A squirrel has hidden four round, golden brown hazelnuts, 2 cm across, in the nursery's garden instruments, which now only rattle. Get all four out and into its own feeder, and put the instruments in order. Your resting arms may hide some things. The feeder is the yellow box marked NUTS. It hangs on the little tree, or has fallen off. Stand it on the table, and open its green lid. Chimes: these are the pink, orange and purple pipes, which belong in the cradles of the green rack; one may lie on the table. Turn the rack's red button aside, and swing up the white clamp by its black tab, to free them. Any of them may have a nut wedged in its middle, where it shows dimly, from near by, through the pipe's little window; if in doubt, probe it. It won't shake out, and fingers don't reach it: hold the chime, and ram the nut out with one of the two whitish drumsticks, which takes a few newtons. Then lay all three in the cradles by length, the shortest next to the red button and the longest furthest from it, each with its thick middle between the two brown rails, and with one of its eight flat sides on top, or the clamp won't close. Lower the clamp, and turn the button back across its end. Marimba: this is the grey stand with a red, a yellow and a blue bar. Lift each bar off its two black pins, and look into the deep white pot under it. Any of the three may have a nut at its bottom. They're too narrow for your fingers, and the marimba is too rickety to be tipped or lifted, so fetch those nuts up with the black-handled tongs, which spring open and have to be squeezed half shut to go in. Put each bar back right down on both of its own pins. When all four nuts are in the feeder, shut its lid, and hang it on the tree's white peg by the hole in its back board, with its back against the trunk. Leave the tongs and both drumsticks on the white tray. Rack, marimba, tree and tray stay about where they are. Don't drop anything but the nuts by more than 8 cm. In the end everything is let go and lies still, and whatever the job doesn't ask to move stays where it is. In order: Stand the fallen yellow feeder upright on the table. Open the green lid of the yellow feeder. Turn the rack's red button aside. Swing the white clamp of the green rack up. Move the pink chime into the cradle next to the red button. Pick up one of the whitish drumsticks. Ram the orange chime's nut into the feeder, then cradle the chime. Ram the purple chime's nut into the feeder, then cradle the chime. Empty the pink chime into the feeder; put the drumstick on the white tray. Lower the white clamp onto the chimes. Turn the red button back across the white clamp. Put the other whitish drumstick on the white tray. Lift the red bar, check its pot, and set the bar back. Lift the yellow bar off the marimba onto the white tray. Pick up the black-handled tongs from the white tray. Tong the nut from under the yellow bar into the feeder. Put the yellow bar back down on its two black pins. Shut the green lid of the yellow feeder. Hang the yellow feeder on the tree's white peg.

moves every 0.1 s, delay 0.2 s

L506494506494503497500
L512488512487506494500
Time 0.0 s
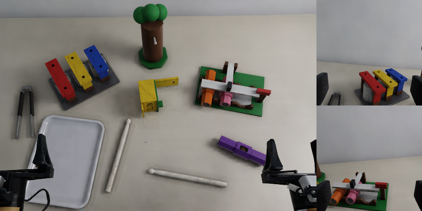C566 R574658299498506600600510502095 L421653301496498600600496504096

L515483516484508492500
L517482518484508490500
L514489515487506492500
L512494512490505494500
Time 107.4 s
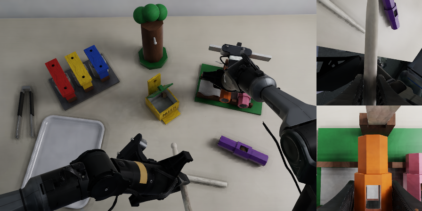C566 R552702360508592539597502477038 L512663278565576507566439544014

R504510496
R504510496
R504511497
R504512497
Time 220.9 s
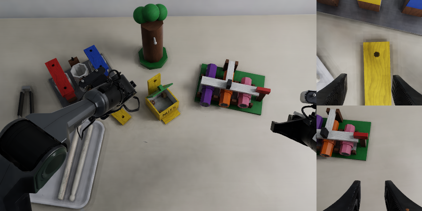C566 R581662314506578562599502488027 L457703344474594523573504568051

L470495498494507498500
L472494496495508497500
L469493493496509495500
L463493489495511494500
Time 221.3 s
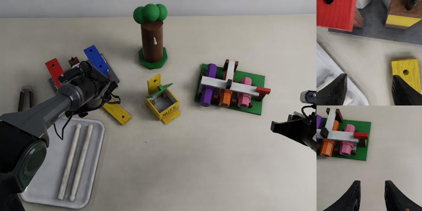C566 R581662314506578562599502488027 L445702342477596516579509561051

L472494493496508495500
L473495493498508496500
L470495491499509495500
L464494488499512494500
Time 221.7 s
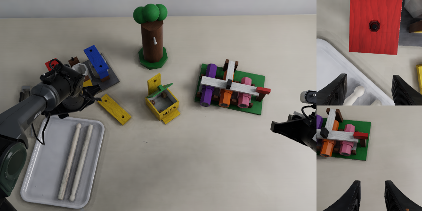C566 R581662314506578562599502488027 L434700338483598512585508552051

L472495492499509495500
L472496496501510496500
L468496499502511496500
L461496499503513496500
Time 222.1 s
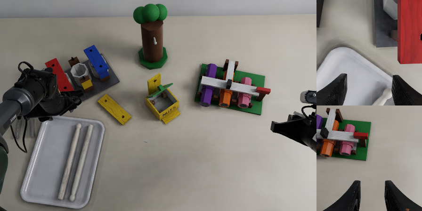C566 R581662314506578562599502488027 L423700335491599511591504541051

L472497500503509497500
L472498505504509499500
L468499510504509500500
L464500513504510501500
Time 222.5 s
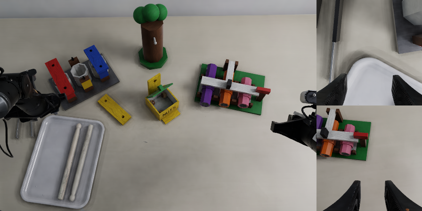C566 R581662314506578562599502488027 L412699334496599513595500531051

L470500513504508500500
L475501514504507501505
L478501514503505501505
L479502514503504501500
